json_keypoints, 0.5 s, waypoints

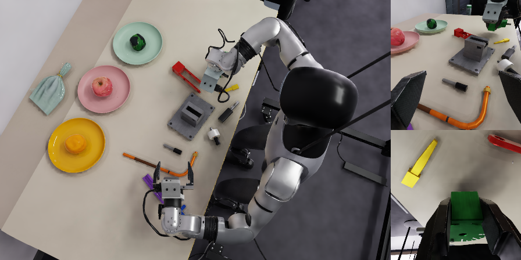R 278 -185 53, -1 -26 -97, 100 -5 0, 30. L 272 189 121, 40 -90 -20, -92 -40 -1, 82. Camera 153 304 972, 12 -27 -96, -91 -40 0
{"right": {"points": [279.0, -154.4, 169.5, 252.7, -183.8, 53.4, 302.6, -186.5, 53.6]}, "left": {"points": [224.8, 296.7, 144.7, 225.7, 168.6, 120.6, 318.9, 209.5, 121.5]}}

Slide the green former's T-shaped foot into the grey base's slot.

{"right": {"points": [271.7, -142.3, 179.9, 254.8, -165.1, 62.9, 274.7, -167.1, 62.2]}, "left": {"points": [224.9, 296.8, 144.8, 225.7, 168.7, 120.7, 318.9, 209.6, 121.6]}}
